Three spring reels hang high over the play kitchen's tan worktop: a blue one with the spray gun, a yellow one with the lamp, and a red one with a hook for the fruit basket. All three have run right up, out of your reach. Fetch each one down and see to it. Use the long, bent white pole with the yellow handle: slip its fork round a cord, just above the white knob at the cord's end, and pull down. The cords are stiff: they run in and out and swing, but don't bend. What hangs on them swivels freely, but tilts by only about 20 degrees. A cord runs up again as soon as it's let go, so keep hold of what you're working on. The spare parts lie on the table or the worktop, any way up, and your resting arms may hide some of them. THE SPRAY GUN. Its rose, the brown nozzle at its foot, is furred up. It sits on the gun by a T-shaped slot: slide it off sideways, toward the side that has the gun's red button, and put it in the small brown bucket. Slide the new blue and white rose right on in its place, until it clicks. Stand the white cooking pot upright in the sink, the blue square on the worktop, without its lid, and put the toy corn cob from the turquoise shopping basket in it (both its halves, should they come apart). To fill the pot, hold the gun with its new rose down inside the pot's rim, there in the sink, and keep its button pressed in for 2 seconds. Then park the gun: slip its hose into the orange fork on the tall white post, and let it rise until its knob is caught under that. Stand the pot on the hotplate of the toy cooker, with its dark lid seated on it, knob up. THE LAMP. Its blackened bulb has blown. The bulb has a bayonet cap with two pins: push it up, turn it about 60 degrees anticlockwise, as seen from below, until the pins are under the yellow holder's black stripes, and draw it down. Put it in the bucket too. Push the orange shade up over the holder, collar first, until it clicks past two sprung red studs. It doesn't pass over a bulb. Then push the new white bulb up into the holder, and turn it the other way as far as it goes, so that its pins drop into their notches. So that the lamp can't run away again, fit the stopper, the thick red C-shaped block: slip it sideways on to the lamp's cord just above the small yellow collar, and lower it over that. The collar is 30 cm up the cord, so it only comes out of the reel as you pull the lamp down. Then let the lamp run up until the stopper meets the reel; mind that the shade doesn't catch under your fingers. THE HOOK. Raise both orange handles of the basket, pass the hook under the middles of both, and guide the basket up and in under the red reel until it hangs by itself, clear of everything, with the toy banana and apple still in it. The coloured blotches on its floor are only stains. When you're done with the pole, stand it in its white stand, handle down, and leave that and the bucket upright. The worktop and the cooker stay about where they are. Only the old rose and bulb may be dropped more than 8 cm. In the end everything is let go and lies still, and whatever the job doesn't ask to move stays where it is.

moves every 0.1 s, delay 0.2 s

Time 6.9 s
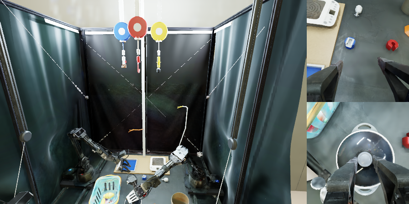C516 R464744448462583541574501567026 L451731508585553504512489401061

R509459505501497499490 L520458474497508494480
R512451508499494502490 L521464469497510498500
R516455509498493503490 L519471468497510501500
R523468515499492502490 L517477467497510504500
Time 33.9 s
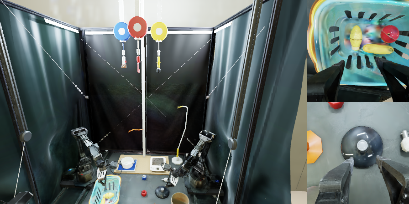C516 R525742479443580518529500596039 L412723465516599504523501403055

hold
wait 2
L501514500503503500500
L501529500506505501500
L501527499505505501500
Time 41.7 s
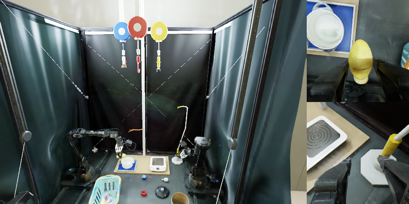C516 R556734564437548562570499572047 L428714526514599506513504401038

R526491517504510501500 L509509527
R512494509502505501500 L509512525
R502496504 L511517527498500499500
R500497503 L511520532
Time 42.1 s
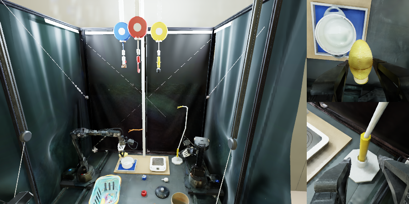C516 R566731569446546571578495563047 L430718537514599505512503401038

R500497503 L509514526
R500497502 L508515517
R500498502 L508516511
L506517510
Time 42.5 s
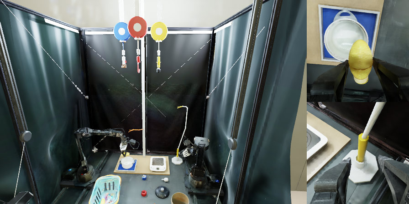C516 R566731570446545571578495562047 L433724545514599503513502401038

L503517508
L502515507
L502513505498500500500
L502512503
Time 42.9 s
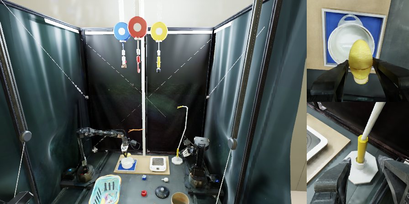C516 R566731570446545572578495562047 L434728549516599504512502401038

L501512503
L501511503
L501511503
L500508502
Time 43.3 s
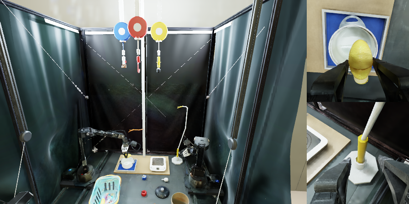C516 R566731570446545571578495562047 L435732550516599503512501401038

L500506501
L500504500
L500504500
L500504500
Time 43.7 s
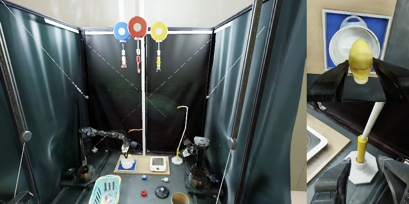C516 R566731570446545571578495562047 L435733551516599503512501401038

L500503500
L500503500
hold
hold
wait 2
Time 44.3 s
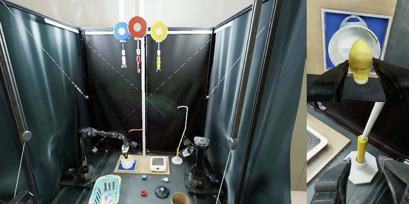C516 R566731570446545571578495562047 L435734551515599502512500401038

L500514500
L500526500
L499527501
L499524500
L499521500
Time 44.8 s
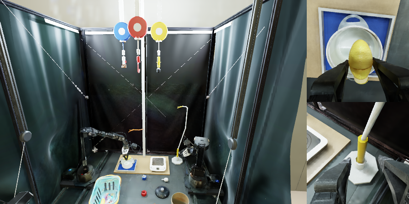C516 R566731570446545571578495562047 L435739551515599502512500401038

L499519500
L500515501
L500511501
L499508500
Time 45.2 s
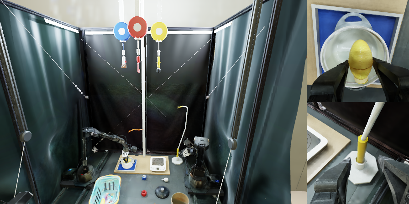C516 R566731570446545571578495562047 L435746551515599502512500401038

L500507500
L500507500
L500508500
L499509499
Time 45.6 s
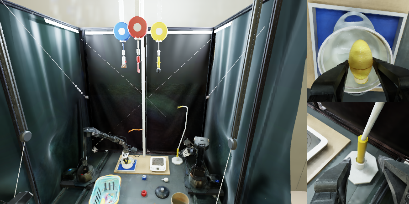C516 R566731570446545571578495562047 L435749551515599502512500401038

L500505500
L500503499
L500500500500499499514
L500500499500499499508
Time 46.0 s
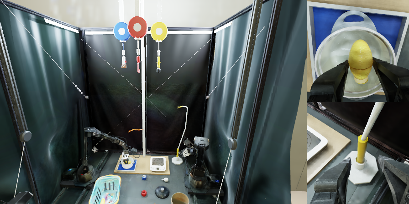C516 R566731570446545571578495562047 L435752551515599502512500401038

L500500500
hold
hold
hold
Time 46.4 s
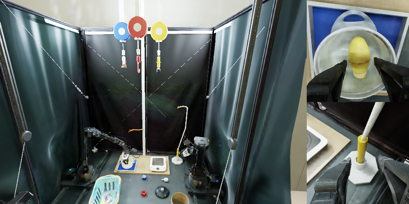C516 R566731570446545571578495562047 L434752551516599502513500401047

hold
hold
hold
hold
L501498500
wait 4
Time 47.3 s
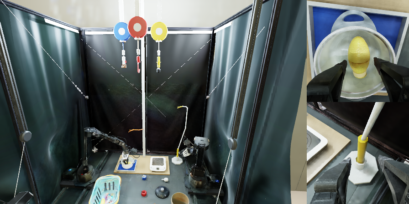C516 R566731570446545571578495562047 L434752551516599502513500401047

R491508509499501502500 L497489500
R482516517498502503500 L497477499
R479517517498501503500 L497476500
R484512514 L498473502
R490507512 L498472503
R491505510 L499472503
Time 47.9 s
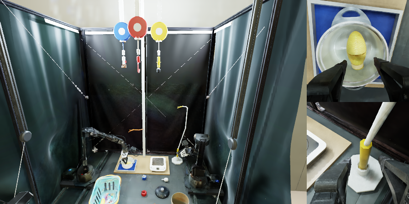C516 R562735575446544572579498561047 L433746550516599501512499401047

R493503506 L501481503
R495501503 L501484503
R497500500 L501485503
R498500500 L501485503
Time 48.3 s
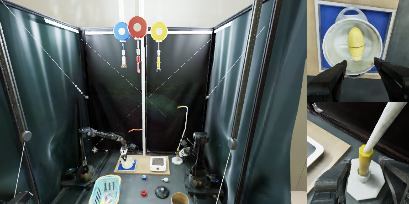C516 R560737578447544572580499560047 L432739550516599501513499401047

R498499499 L502487504
R498499499 L502488504
R497499499 L502488503
R498499500 L502488503
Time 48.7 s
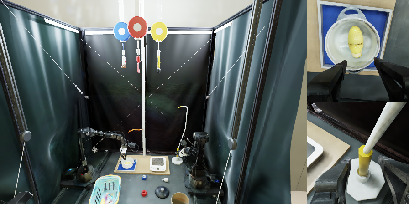C516 R560738578447544572580499560047 L431735550516599501512499401047

L501489503
R500499501500500500460 L501492504
R500499500500500500460 L502494504
R500500499500499500466 L503496504
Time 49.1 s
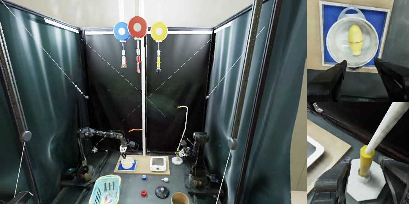C516 R559737578446544572580499560041 L431732550516599501513499401047

R500500500500500500482 L503497504
R500500500500500500482 L503497503
R501500500500500500482 L503497503
L502498502
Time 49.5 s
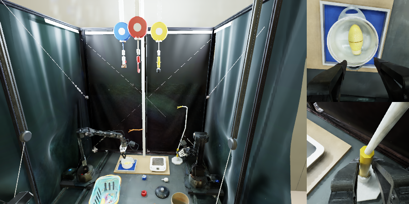C516 R559737578446544572579499561018 L431732550516599501513499401047

L501500502
L500500501
hold
hold
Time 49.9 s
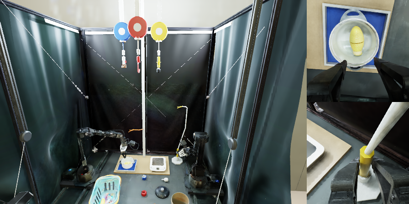C516 R559737578446544572579498561018 L432731550516599502513500401047

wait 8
R500487500 L514495498501501495500
R500473500 L528487497503501490500
R499469500 L533485496503501488500
R500467500 L538490491503501486500
R500465501 L542496490504501484500
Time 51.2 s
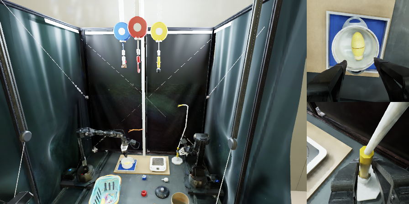C516 R559732578446544571580500560018 L436729551522597504513501401047

R500467501 L539500490504501485500
R494467499502495498490 L536503489503500486500
R488465496502491498490 L534505488502500486500
R484464495502490499490 L533505487503500486500
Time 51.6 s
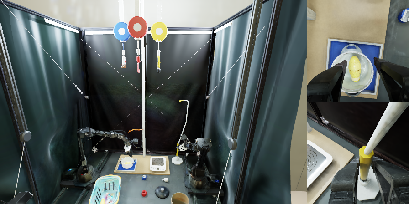C516 R559721578445544571579501561018 L449727549540591508514502401047

R475472490502489499490 L531504487503499486500
R467480487502488499490 L529505487502499486500
R461484484502487499490 L529504488502499486500
R473489490502492500490 L518504491502499491500
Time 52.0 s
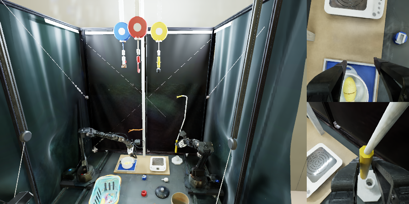C516 R552711575438545565572501569018 L461728546555583511516503401047

R473493490502493500490 L517503490502499491500
R470496489501492501490 L519503489503498489500
R461496485501489501490 L522503489503498487500
R472496491501493501490 L515502490502499491500
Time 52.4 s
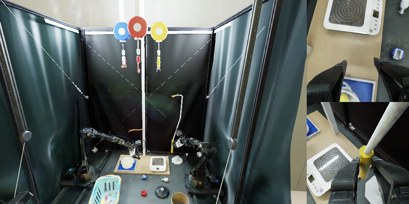C516 R542709570431544557564500577018 L468728544565574515519502402047

R472498491501493501490 L512502491502498491500
R468499489501492501490 L513500492503497489500
R461500485501490500490 L516500490504497487500
R471499489501492500490 L512501490503499491500
